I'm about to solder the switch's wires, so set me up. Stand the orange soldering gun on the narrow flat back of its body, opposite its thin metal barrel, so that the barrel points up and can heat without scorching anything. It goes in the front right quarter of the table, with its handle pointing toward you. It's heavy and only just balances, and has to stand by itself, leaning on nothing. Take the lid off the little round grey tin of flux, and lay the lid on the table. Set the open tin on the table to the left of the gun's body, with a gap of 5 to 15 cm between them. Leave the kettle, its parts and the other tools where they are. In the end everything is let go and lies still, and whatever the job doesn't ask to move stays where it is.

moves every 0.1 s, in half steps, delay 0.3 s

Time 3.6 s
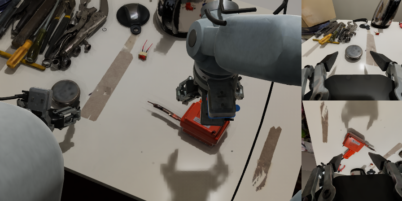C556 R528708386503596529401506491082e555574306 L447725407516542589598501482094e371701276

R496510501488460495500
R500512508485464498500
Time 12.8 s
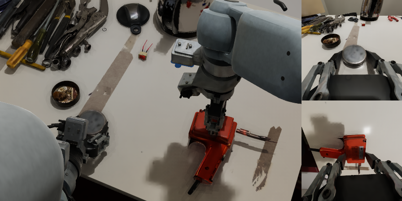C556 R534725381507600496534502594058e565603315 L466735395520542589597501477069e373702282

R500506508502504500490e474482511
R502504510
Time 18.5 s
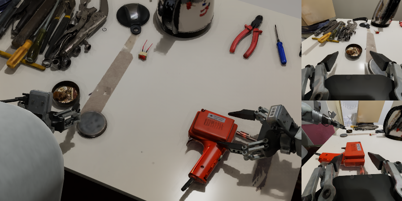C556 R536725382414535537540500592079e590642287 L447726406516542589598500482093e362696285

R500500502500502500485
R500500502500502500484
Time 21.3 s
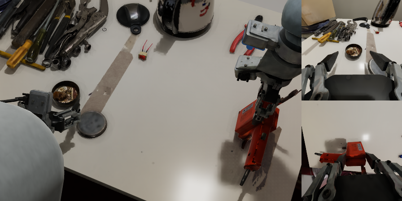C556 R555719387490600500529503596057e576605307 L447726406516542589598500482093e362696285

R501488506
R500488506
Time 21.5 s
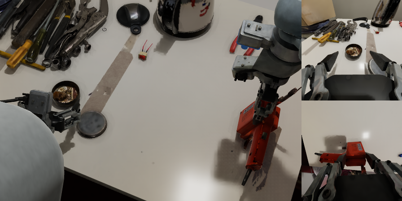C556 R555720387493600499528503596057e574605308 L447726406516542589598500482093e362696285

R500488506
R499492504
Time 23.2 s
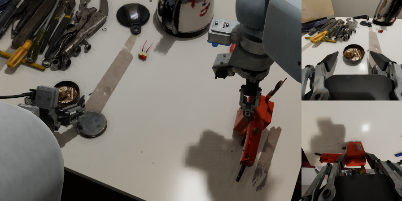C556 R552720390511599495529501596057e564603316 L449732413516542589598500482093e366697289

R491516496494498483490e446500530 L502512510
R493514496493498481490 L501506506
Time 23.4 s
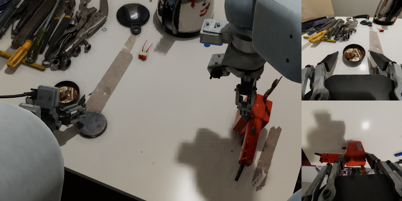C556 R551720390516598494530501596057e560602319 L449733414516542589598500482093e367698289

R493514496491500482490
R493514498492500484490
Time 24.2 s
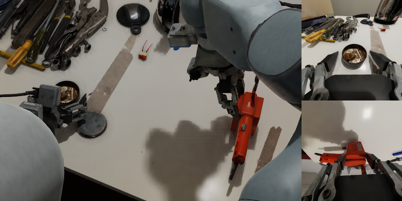C556 R547721391533594488530501595057e545603327 L449734416516542589598500482093e368698290

R502512493
R502510493
R502510493
R502510493
R502510493
R502510493
R502510493
R502510493
R502510493498498499525 L500500500500500500460
R502510493498498499525 L500500500500500500460
R500508494498500499521 L500500500500500500469
R500502500500500500507 L500500500500500500488
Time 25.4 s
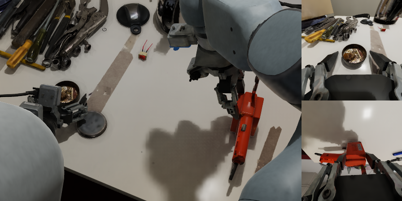C556 R548721391534593488530501595059e545603327 L449734416516542589598500482089e368698290

L500500500500500500489
L500500500500500500489
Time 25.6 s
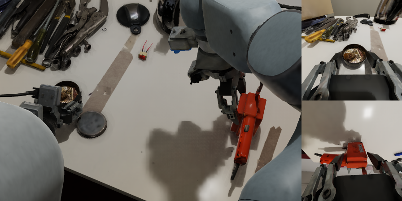C556 R548723390534593488529502596077e545603327 L449734416516542589598500482065e368698290

L500500500500500500489
hold
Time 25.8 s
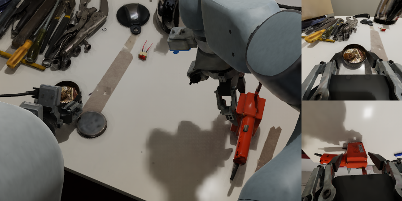C556 R548723390534593488529502596081e545604327 L449734416516542589598500482065e368698290

R494488501 L502474500
R488474503 L502448500
R483462506 L532446498
R477456508 L559464495504504499490
R479458505 L575482487501506498490
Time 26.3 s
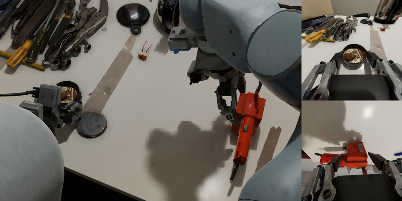C556 R548722390534593487530502596081e545603327 L449733415516543589598501482065e368698291

R477460498505496505500 L569492487500506500490
R477462491510492508500 L571498488
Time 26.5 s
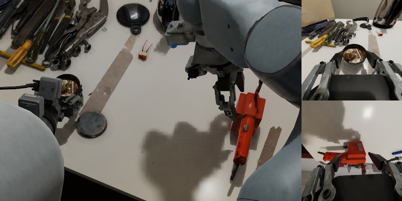C556 R546718391534593487530502596081e544601326 L453727415516542589598501482065e370699292

R478460485510490508500 L574504490500506500490
R481474488505494505500 L549504492
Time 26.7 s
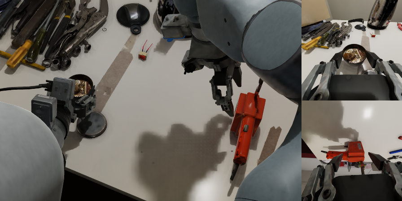C556 R544714391534593488529501596081e544598326 L460726414518542589598500480065e374701293

R482480486506494507500 L548504492
R485482483510490508500 L560504491500504500490e535506524
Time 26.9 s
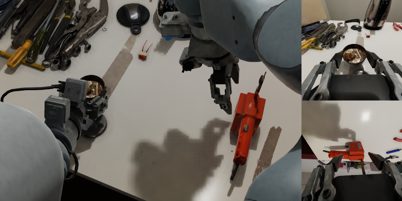C556 R542710390531595493526499596081e547594323 L467726413520541589598500478065e378703295

R486476479513490509500e529454460 L581504486500506500490e541506531
R485484483506492507500e506462476 L546502495
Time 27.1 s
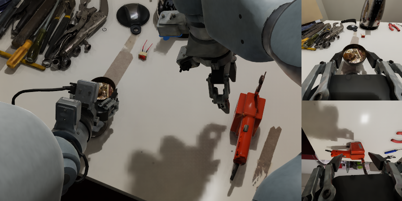C556 R540708389530595495524497597081e549591320 L472726412521541589597500477065e382704296

R493482481505492505500 L552502493500504500490
R492480477510492508500 L558504494500504500490
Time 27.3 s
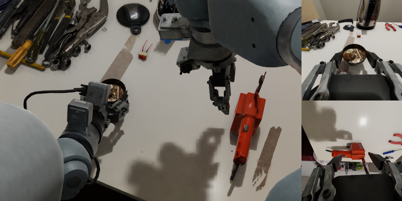C556 R539706387527596500521494598081e553588317 L479727411522542588597500475065e385705298

R486476470511492510500 L577502487500506500490
R488484478506494507500e505464470 L547504490e521496526
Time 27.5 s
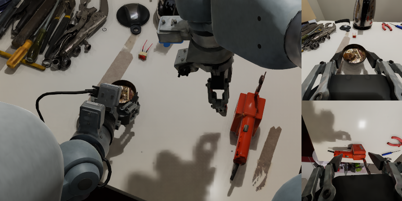C556 R538705386525597503519492598081e554584314 L484727410523541588597501474065e389705300

R490482476508494506500e502456467 L546504493500504500490e520494530
R498474469512492505500 L556502494
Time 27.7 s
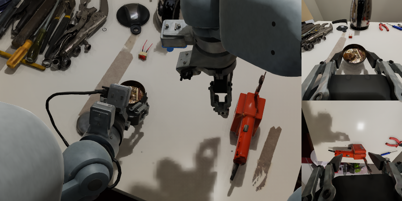C556 R537703384522597508516489598081e558582311 L490727410525541588596500473065e392706301

R496470458511492510500 L576502489500506500490
R495482470506496509500e507464461 L551502491e525494527
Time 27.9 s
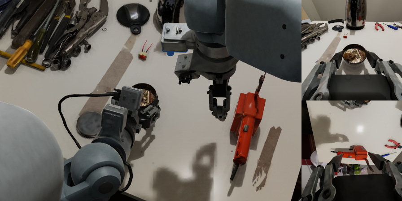C556 R535702382518598510515487598081e560579307 L495727409526541587596500471065e396706303

R493482473506496507500e495460462 L536508497e518490531
R501478471507496504500 L538510497500502502490
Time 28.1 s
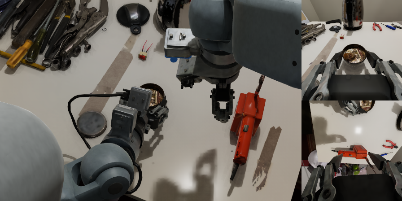C556 R535699378516598515513483598081e562575302 L502727408527541587595500470065e399705306

R500478467506496507500 L545514491
R499484471506498507500e500470461 L535510493500504500490
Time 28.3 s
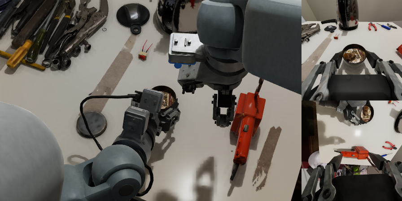C556 R534697376512598517512481598081e564572298 L507728407528541587595500469065e402705308

R499488482e485468475 L522508497e508490523
R504488483502498501500 L508510500e498488525
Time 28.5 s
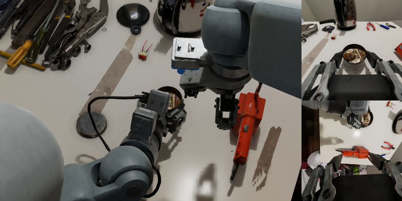C556 R534695373510598520511479597081e564569294 L511729407529542586595500468065e405705310

R500488485 L502512501
R500490485503498503500e492480477 L498516500
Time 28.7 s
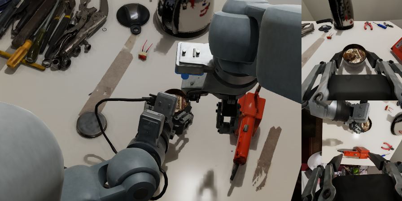C556 R534694370507597522511478597081e565567290 L514730406530542586594500467065e407704311

R499490488505498503500e486476479 L500516500
R505490486 L500516500e496492516
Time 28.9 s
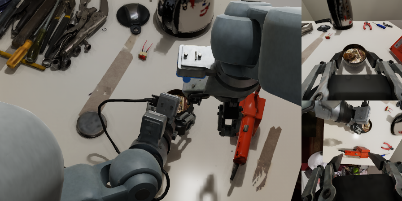C556 R534693369506597522510477597081e564565288 L515730406530541586594500467065e407703313

R500492485502498501500 L500516498e494490518
R499492490 L498510500
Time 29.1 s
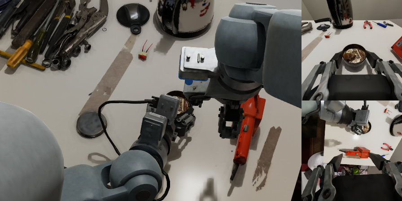C556 R534692368504597524510476597081e564564286 L515732406530541586594500467065e407703313

R500496494e493488489 L498506500
Re489490497 L498504500
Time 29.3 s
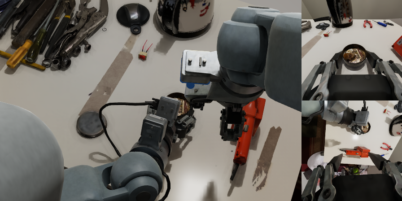C556 R534691366504597524510475596081e563562284 L515733406530541586594500467065e406703314

hold
hold
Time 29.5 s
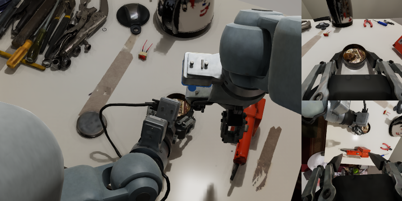C556 R534691365503597525509475596081e564562283 L515734406530541586594500467065e406702315

hold
hold
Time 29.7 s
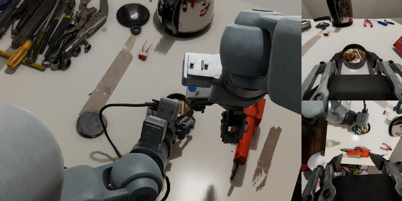C556 R534691365503597525509475596081e563561283 L515734406530541586594500467065e406702315

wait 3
L500500500500500500530
L500500500500500500530
L500500500500500500523
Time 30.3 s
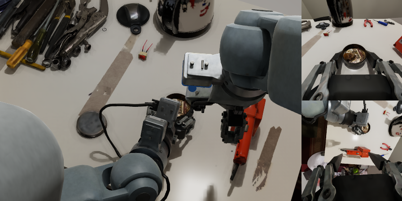C556 R534690365503597525509475596081e563561283 L515734406530541586594500467065e406702315

L500500500500500500507
hold
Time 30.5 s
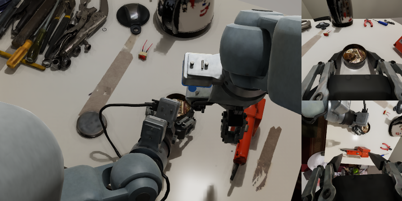C556 R534690365503597525509475596081e563561283 L515734406530541586594500467077e406702315

hold
hold
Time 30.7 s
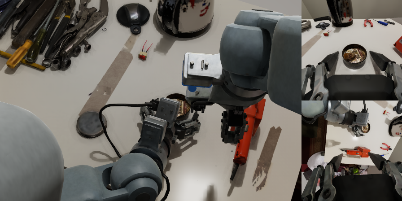C556 R534690365503597525509475596081e563561283 L515734406530541586594500467092e406702315

hold
L493476479
L483452459
L471432433
L457426418
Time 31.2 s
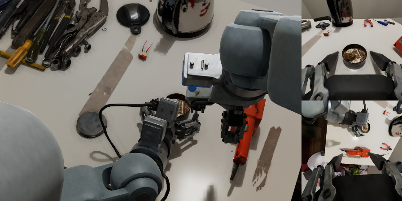C556 R534690365503597525509475596081e563561283 L514734406530541586594501467093e405702315

L453434419
L457444426
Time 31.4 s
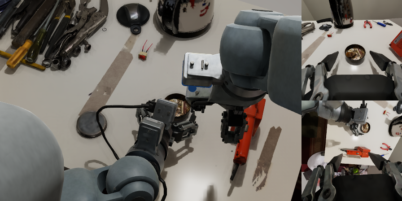C556 R534690365503597525509475596081e563561283 L512729401529542586594502467093e403703314

L477468456
L496488483
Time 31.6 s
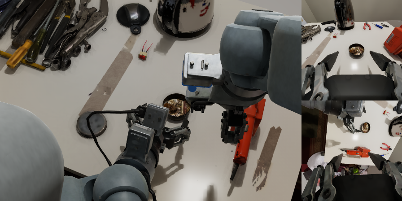C556 R534690365503597525509475596081e563561283 L507722393529541586594502467093e398703311

L501498498
hold
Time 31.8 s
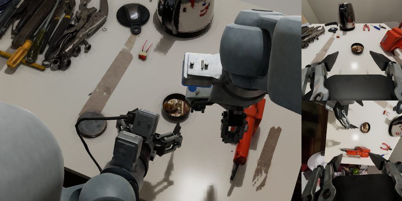C556 R534690365503597525509475596081e563561283 L503718387530541586594501467093e394704308

hold
hold
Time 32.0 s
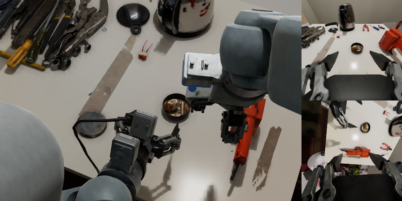C556 R534690365503597525509475596081e563561283 L503717386530541586594501467093e393704307

hold
hold
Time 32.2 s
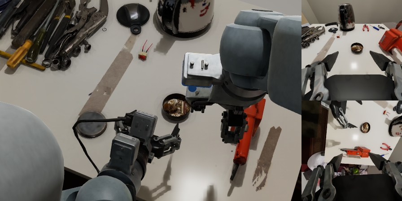C556 R534690365503597525509475596081e563561283 L503717386530541586594501467093e393704307

hold
hold
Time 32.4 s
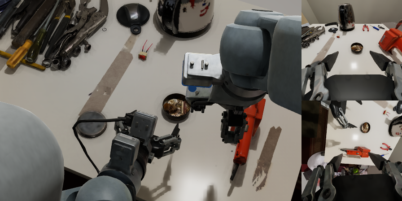C556 R534690365503597525509475596081e563561283 L503717386530541586594500467093e393704307

hold
hold
